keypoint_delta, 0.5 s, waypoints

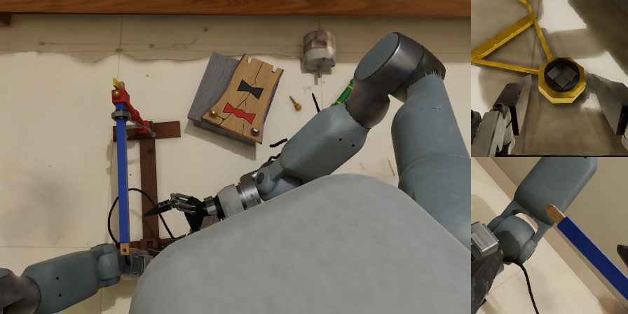R -180 920 35, -94 2 -34, -25 -74 63, 101. L -72 1188 -30, 81 58 3, 2 3 -100, 55. Camera 1203, 0 98 22, 100 0 0

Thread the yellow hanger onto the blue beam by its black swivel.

R500500500501503497499497503 L500500500499500511499501490
